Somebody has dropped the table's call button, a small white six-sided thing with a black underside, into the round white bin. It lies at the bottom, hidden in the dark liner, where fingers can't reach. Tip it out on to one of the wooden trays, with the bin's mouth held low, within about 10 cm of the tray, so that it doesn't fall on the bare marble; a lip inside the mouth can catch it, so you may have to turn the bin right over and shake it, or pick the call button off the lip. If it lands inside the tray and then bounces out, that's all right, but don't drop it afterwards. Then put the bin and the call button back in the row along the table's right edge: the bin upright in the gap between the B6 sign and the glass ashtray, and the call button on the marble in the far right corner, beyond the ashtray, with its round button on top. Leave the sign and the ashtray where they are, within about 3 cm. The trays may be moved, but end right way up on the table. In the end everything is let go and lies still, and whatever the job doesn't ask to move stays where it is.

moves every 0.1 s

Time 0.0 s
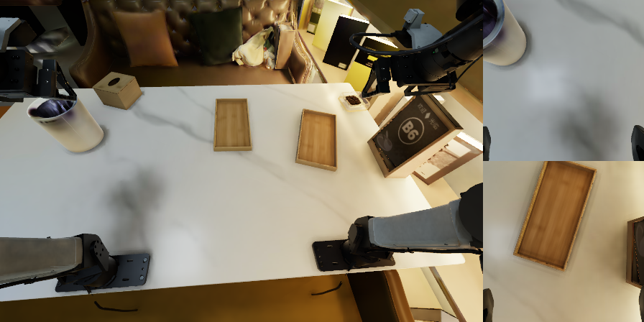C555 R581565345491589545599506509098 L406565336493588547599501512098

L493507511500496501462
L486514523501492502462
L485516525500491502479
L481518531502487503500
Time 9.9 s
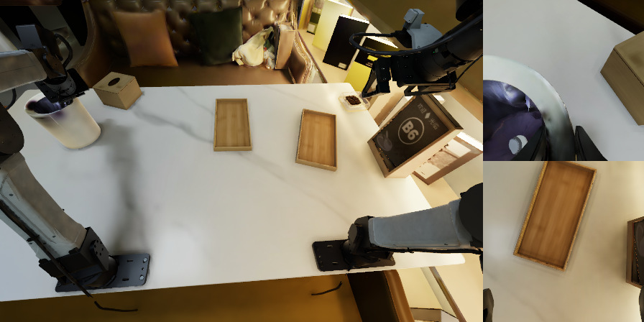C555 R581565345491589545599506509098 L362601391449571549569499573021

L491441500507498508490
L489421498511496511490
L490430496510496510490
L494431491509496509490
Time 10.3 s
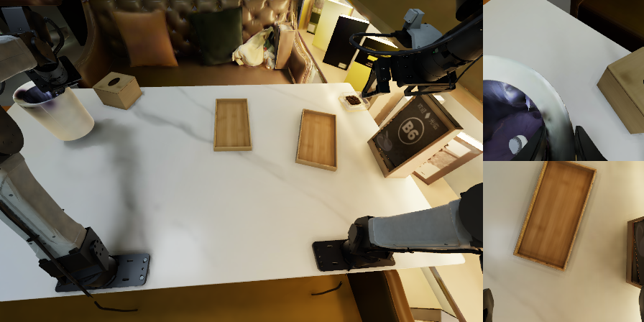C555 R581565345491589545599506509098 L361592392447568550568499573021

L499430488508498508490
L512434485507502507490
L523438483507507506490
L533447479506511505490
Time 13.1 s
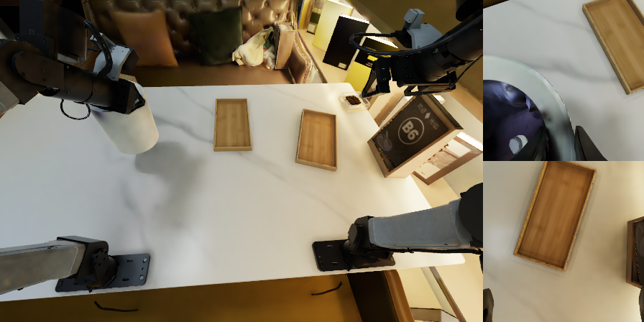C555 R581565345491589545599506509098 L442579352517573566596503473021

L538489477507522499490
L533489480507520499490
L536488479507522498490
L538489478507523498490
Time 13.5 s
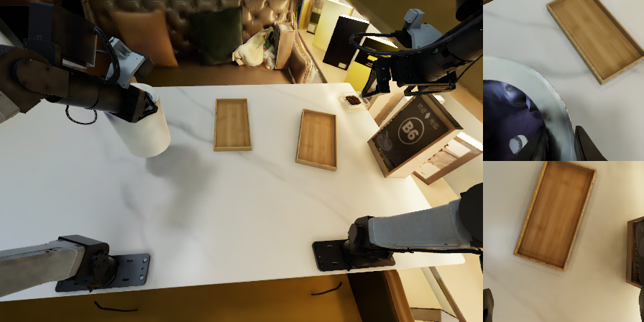C555 R581565345491589545599506509098 L452579346528573562590503456021

L533490480507520498490
L536490478507522497490
L538489476508523497490
L532489480508520497490
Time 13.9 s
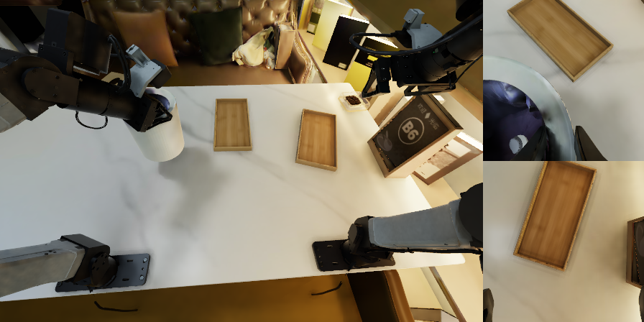C555 R581565345491589545599506509098 L462580339540573555579503439021

L536489479508522496490
L538489479508523496490
L533489482508520496490
L537491483507522495490
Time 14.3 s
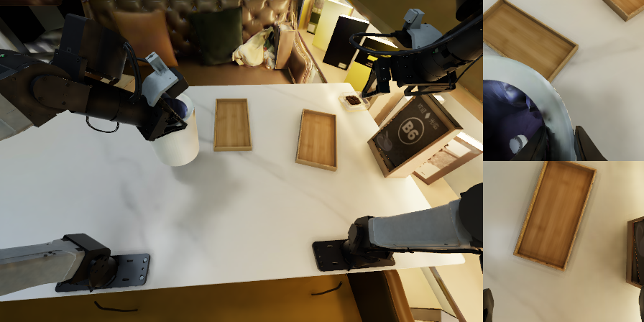C555 R581565345491589545599506509098 L471580332550573547567503426021

L539495485507523495490
L535495488507520495490
L541494489507522493490
L545491489509523492490
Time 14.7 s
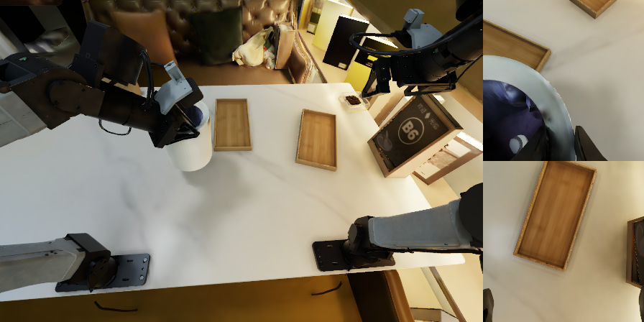C555 R581565345491589545599506509098 L480582327558573537553502415021

L541489492509521492490
L544486489510523490490
L545482488511524489490
L541480490512521489490
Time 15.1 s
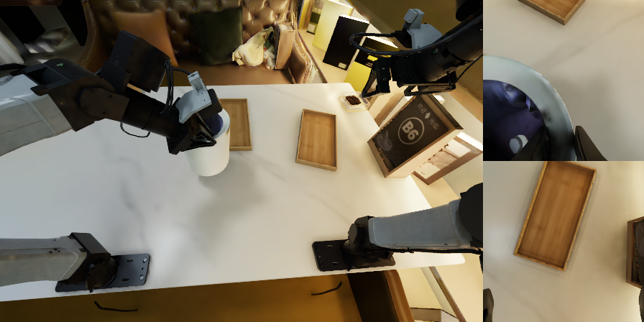C555 R581565345491589545599506509098 L490585322565572526536501407021

L543483488511522488490
L544484487511523488490
L542494487510521488490
L537503487508520489490
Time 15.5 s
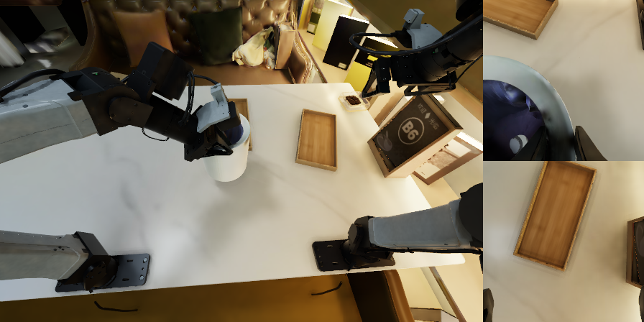C555 R581565345491589545599506509098 L499587317570569515519503402021

L526507493508514490490
L519511496507510491490
L515508498506507491490
L514503499506507491490
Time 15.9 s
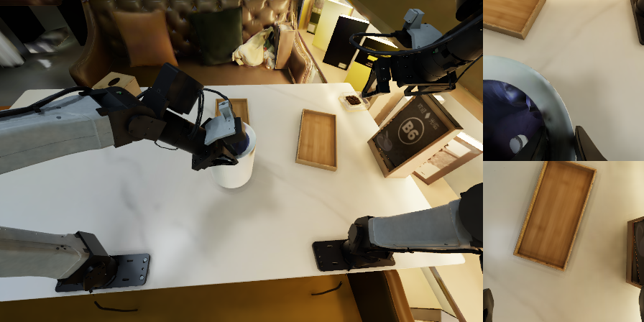C555 R581565345491589545599506509098 L501595316571569512514503401021

L514497499507506490490
L514495499507506490490
L509497496504505493490
L507497494501504495490
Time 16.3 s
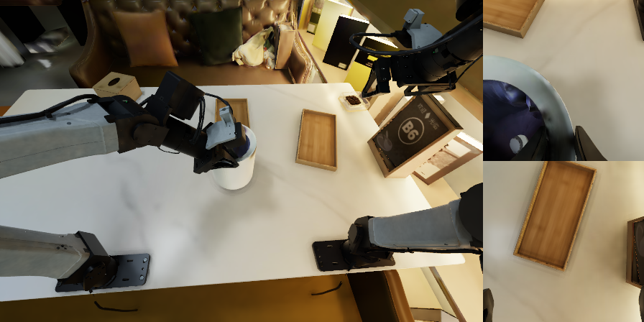C555 R581565345491589545599506509098 L501598316572568512514503401021

L505497493500504496490
L503499492499504497490
L501501491497503498490
L500503490496503499490
L499504490495502500490
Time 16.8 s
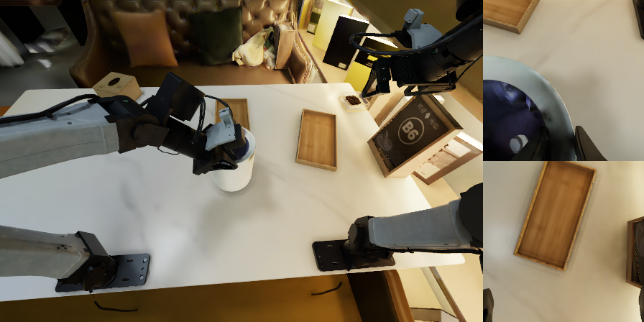C555 R581565345491589545599506509098 L500599315571570511514501401021

L499504491496502500490
L501501492497502499490
L502498494498502497490
L503497495499502497490
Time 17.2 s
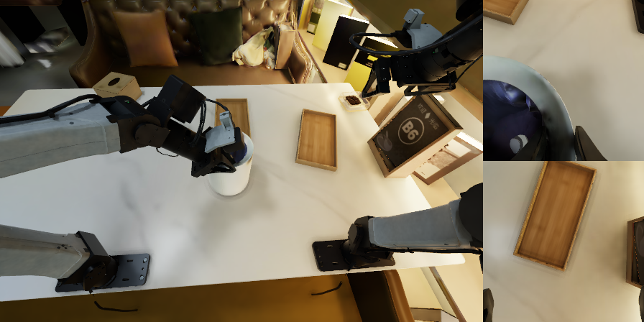C555 R581565345491589545599506509098 L499601314569572509514499401021

L504496496500502496490
L504496496500502496490
L504496496500502496490
L504496496500502496490
L504496496500502496490
L504496496500502496490
L504495497500502496490
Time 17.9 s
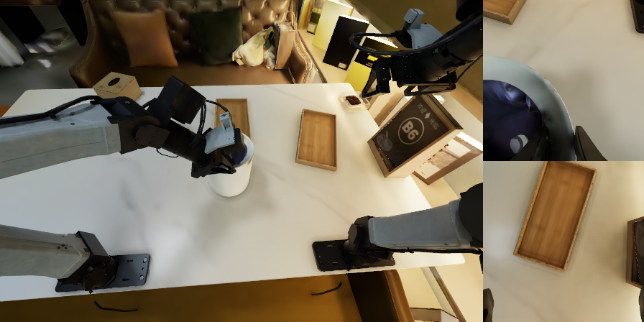C555 R581565345491589545599506509098 L500601313569572508513498401021

L504495498500501497490
L503495498
L502495499
L502495499
L502495499
L502495499
L502495499
L502496499
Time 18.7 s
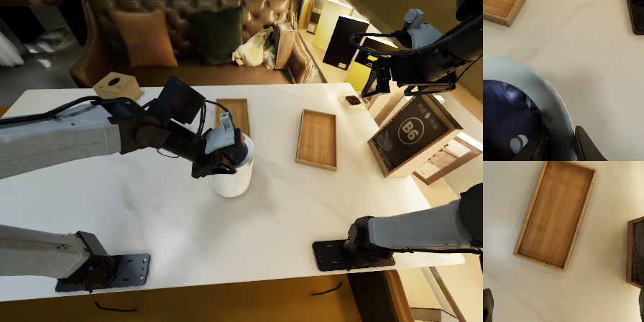C555 R581565345491589545599506509098 L500601313570571507512497401021

L502496500
L502496500
L501496500
L501496500
L501496500
L501496500
L501496500
L501496500
L501497500
L501497501
L500497501
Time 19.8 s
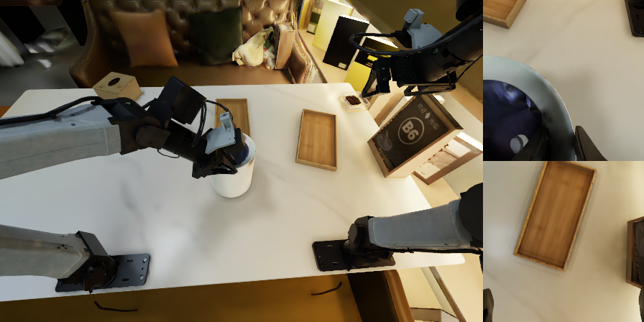C555 R581565345491589545599506509098 L500600313571570507512497401021

L500497500
L500497500
L500497500
L500497500
L500497500
L500498501
hold
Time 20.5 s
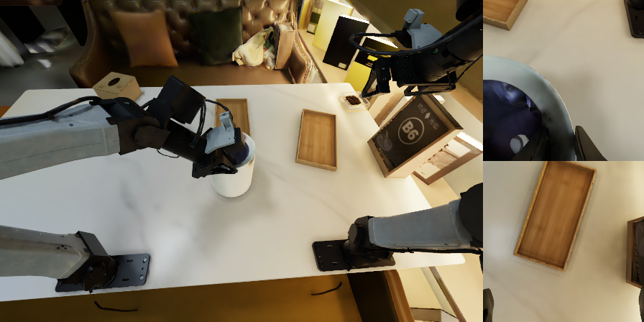C555 R581565345491589545599506509098 L500600313571570507512498401021

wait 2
L500503501
L500506501
R497502503498496497462 L499510501
R493503506496491493462 L499512500
R487503508494486490480 L500510501
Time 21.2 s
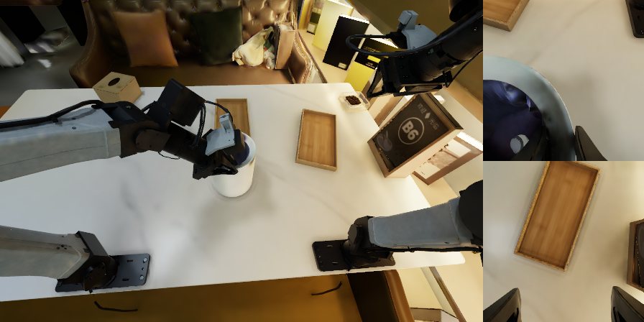C555 R580566346490590543599504514061 L501601313572569508512499401021

R484501508494482488500 L499511500
R483498507495480486500 L498511499498500502533
R482497506496479484500 L497510498498500502533
R481497507497478483500 L496511498497500503526
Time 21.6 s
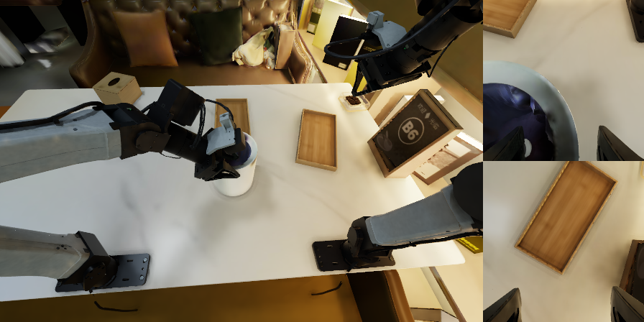C555 R572566351491592537594495534061 L502600314574567509511501401052

R481497509497478483500 L495513496496500504500
R480497510498478483500 L494513496496499505500
R479496511499478483500 L493511496496499505500
R478497510500478483500 L489507495496499505500
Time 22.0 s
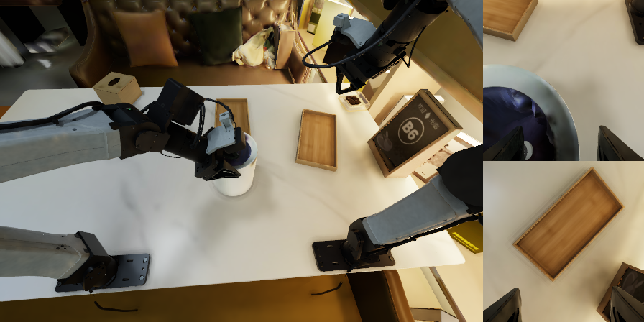C555 R562566355495593535581483556061 L502599314575566510511502401052

R477496511501478482500 L485503495496499505500
R476496510501478482500 L477496495495499506500
R474496510502478482500 L470492494494500507500
R476498508502479483500 L463486495494500507500
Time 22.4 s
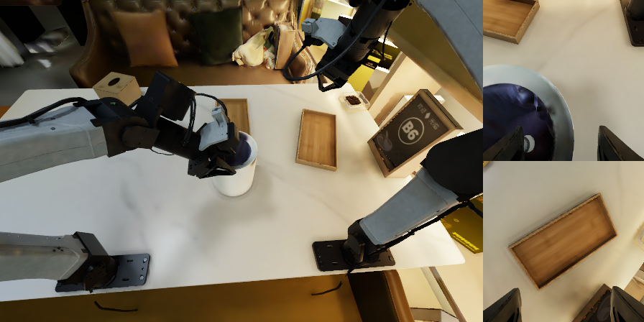C555 R551566358499593536562472573060 L498594313575565510512503401052

R477498506502480483500 L459482494494500507500
R484497505502485486500 L463488490494501507500
R483497505502485486500 L461492488492501508500
R481498504502485486500 L458494488491500508500
